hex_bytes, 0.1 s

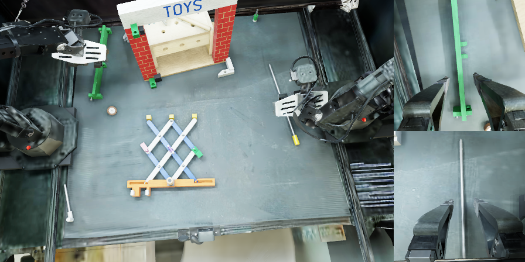R 269 774 377, -14 72 68, 98 0 21, 29. L -337 748 480, 1 94 34, 100 1 -6, 34. Camera 818, -1 95 32, 100 1 0

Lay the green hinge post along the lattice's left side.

8008008008008008008528207EF80C80C7FD7D66C4
